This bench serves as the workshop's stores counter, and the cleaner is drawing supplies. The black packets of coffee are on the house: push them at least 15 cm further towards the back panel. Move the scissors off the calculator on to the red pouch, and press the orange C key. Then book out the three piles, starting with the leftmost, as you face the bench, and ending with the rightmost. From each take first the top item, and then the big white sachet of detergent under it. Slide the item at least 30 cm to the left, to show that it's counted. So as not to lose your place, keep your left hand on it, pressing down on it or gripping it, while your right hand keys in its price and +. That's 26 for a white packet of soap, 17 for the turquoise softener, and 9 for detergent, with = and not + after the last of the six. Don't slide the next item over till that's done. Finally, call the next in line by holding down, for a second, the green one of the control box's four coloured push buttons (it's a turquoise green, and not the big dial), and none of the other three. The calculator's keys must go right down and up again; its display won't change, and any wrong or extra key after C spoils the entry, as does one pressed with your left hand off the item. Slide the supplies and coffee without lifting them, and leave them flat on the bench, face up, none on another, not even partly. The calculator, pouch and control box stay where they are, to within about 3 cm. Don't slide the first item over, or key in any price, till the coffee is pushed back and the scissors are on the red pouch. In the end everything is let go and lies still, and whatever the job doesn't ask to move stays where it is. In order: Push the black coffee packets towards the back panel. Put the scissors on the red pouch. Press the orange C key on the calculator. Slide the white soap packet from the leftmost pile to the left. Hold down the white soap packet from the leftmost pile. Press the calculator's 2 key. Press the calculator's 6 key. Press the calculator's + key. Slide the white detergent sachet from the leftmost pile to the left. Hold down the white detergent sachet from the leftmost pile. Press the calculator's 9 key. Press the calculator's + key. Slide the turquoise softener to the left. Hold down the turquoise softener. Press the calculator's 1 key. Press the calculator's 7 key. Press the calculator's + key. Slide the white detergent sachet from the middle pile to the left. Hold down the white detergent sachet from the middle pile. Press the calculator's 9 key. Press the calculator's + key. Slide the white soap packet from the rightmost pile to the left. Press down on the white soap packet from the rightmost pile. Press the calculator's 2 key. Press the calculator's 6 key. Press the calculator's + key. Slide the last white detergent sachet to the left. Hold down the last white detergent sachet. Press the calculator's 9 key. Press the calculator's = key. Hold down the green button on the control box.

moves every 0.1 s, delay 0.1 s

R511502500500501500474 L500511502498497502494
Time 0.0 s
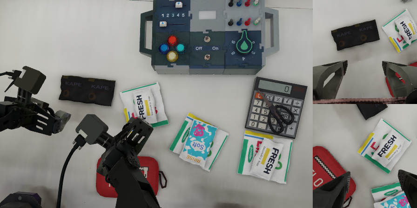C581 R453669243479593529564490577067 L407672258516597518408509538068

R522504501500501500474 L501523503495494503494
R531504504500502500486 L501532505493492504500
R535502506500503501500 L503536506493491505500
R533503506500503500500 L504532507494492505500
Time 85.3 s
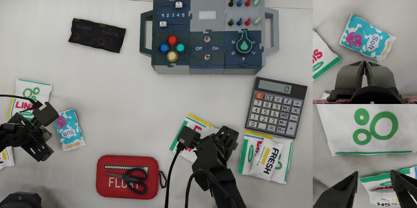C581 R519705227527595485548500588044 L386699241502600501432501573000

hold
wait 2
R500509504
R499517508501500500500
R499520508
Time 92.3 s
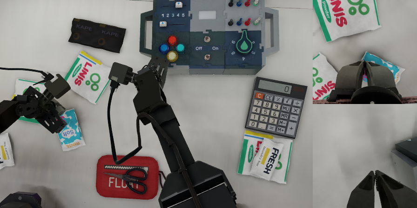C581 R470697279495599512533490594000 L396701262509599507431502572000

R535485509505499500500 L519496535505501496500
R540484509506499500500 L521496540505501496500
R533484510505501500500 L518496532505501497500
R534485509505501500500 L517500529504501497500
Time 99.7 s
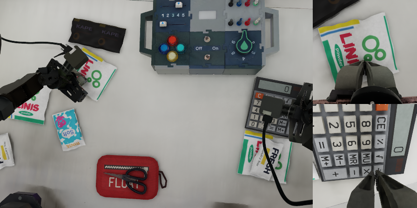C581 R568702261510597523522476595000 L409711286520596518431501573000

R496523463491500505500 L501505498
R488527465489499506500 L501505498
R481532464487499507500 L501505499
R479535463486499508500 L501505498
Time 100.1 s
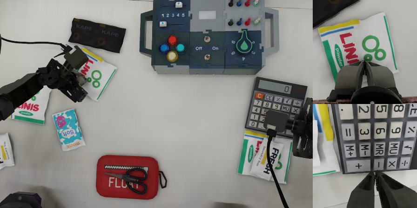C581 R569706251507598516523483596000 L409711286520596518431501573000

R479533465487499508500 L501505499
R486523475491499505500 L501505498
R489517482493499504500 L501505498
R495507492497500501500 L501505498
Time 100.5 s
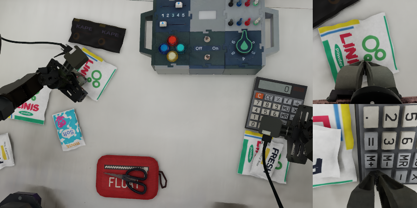C581 R566711246502599510523490597000 L409711286520596518431501573000

R501498502501500499500 L501505498
R505492510504500498500 L501505498
R510484518507500496500 L501505498
R515477526510501494500 L501505498
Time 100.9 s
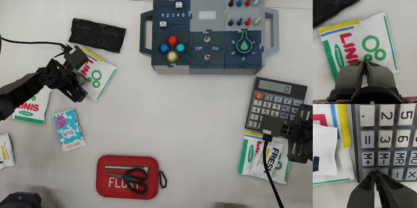C581 R567709248504599512523487596000 L409711286520596518431501573000

R514479524509501495500 L501505498
R505484507505501498500 L503491505502501500500
R496489490500501500500 L505477511504501500500
R492493482497501501500 L505470514505501499500
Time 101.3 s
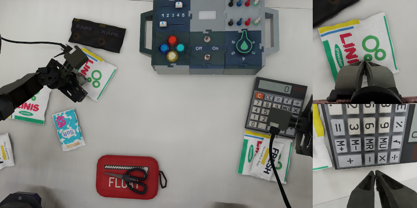C581 R571701254510597522523476594000 L409711286520596518431501573000

R488497470494502503540 L508462517506501498500
R487499461492504504540 L511455519507500498500
R487500460491505505536 L511457518506500498500
R486501459491505505516 L514466517505501498500
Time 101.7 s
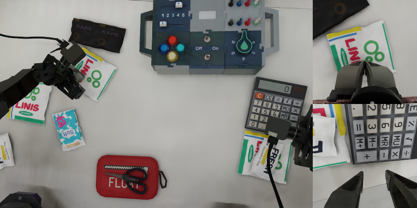C581 R569698247509598518525480595030 L409705288520596519432500573000

R485504457490505505505 L516475517504501498500
R484505457490505505500 L517479517504500498500
R488505467492504504500 L515482515503500499500
R489506472494503503500 L511489510
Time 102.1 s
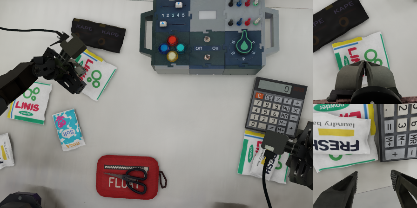C581 R564697233505600508533491594046 L413699291522595520431500573000

R490507474494503503500 L509494506501501499500
R490507475494503503500 L508497503
R491507478495502503500 L507496504
R492506481495501503500 L508495505501501499500
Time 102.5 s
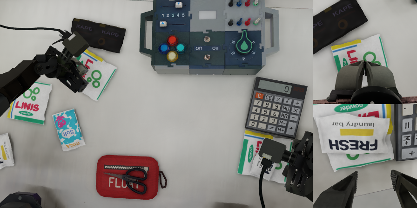C581 R562698227503600504536495593046 L414699292522596519431501573000

R493506483495501503500 L507495504
R493506485496501503500 L508494504
R493506486496501502500 L507494505
R494508486497501502500 L507494504
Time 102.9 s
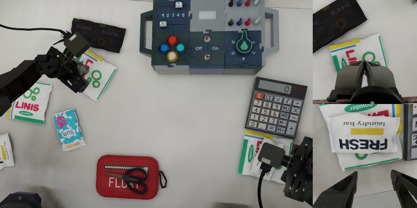C581 R561698223501600502538498593046 L415700291522596518432502573000

R496509487498501501500 L506493505
R497509489 L506493505
R496507491 L506493505
R496506492 L506493505
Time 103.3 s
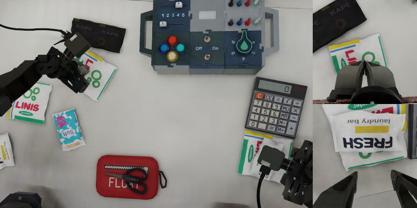C581 R561699222502600502539497592046 L415700291522596518432502573000

R495506492497500502500 L505493505
R495506493497500502500 L503494504
R495506493497500501500 L501496502
R495506494 L501496502
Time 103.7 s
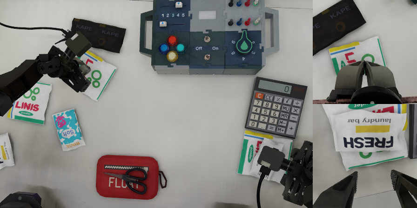C581 R561699221502600502539498592046 L416699292523595519432501573000

R496504496 L501496502
R497503497 L500496502
R499502499 L500497501
L500498501
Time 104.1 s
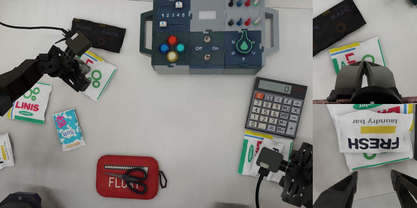C581 R560700220501600500539500592046 L416699292523595520432501573000

L500498501
L500498501
hold
hold
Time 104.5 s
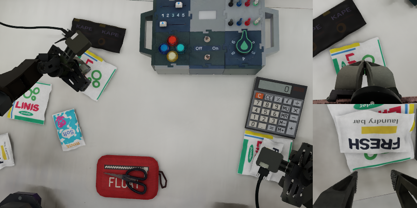C581 R560700220501600500540500592046 L416699293523595520432501573000

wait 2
R502508505501499500500
R504516510502498499500
R504520508
R504519507
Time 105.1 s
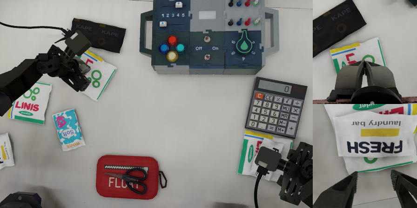C581 R560704220501600500539500592046 L416699293523595520432501573000

R491510507
R480501508501498500500
R471498510501497500500
R468497511501496500500
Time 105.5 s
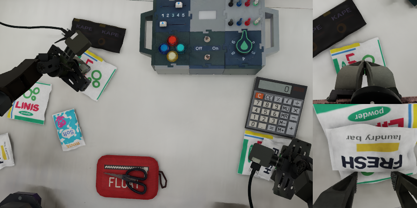C581 R557708222501600501538499592046 L416699293523595520432501573000

R467501510500496500500
R465504509499496500500
R464507509499496500500
R462508509499496500500
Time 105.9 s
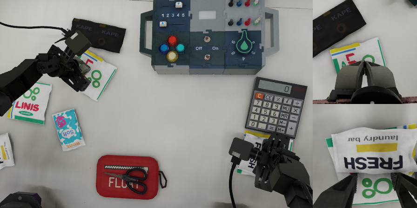C581 R544709227501600500535500594046 L416699293523595520432501573000

R463507513501496500500
R464506518502496500500
R472504516502497500500
R471502516502497500500
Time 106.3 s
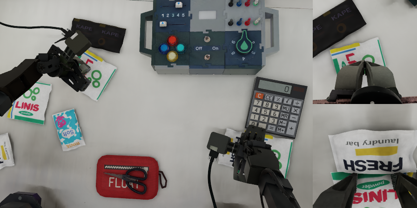C581 R531711231500600500531500595046 L416699293523595520432501573000

R467501515
R463501516501497500500
R460500515501496500500
R460499515501497500500
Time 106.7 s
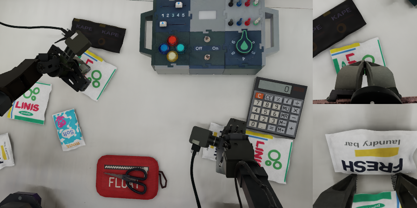C581 R519712236500600500529499596046 L416699293523595520432501573000

R459498514501497500500
R473498511
R472498511
R468497513502499501500
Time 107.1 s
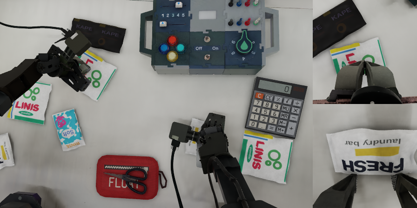C581 R507712239500600500526500597046 L416699293523595520432501573000

R460497513502498501500
R470497510
R470498511
R466497512501499501500
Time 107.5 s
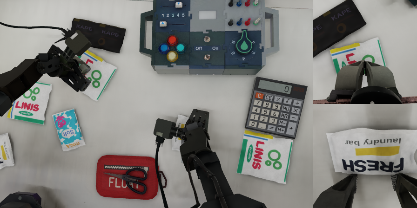C581 R497712242500600501524499597046 L416699293523595520432501573000

R458496513
R469496511
R470496510502498501500
R466496512
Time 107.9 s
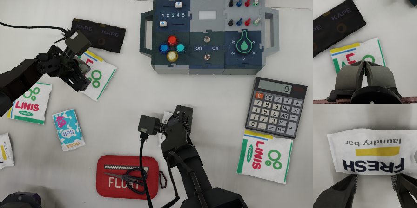C581 R486712244500600500523500597046 L416699293523595520432501573000

R457495513
R468495511
R468495511502498501500
R464495513
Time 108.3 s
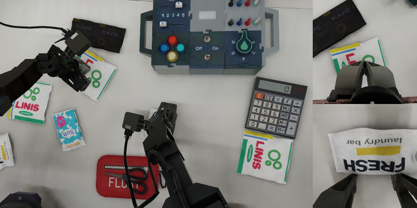C581 R475712247500600501522499597046 L416699293523595520432501573000

R455494512502498502500
R467494510502498502500
R467493510502499502500
R463493512
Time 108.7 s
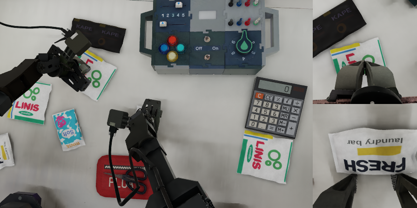C581 R465712249500600501520499598046 L416699293523595520432501573000

R457492512502499502500
R453491511502498502500
R453491512502499502500
R461491510502499502500
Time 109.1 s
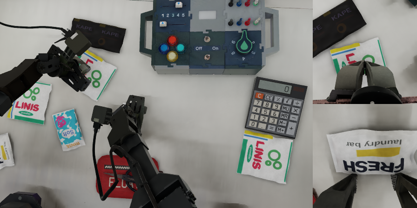C581 R452712252500600501520499598046 L416699293523595520432501573000

R468491510502499503500
R472491509502500503500
R482476508503500503500
R492461504503500502500
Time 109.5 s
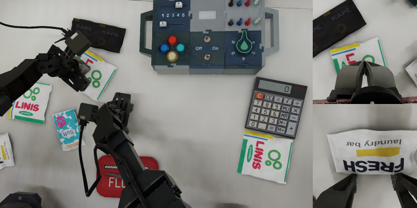C581 R443712254500600500519499598046 L416699293523595520432501573000

R506454507504500502500
R517452510505500503500
R521458512505501503500
R529468515505501502460
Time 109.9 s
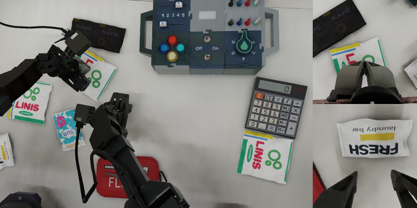C581 R446702253501600502518498598046 L416699293523595520432501573000

R535477514505501501460
R538481515506501501468
R539484516506501502487
R540486516506501502500
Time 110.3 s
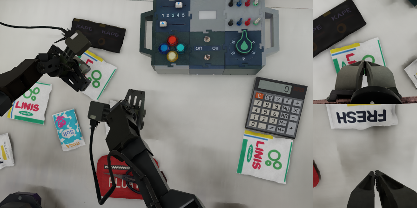C581 R459698255502600504519495598000 L416699293523595520432501573000

R540488516506501502500
R526489513505501502500
R526489512505501502500 L503501491498500501500
R531490512505500501500 L505504481497500502500
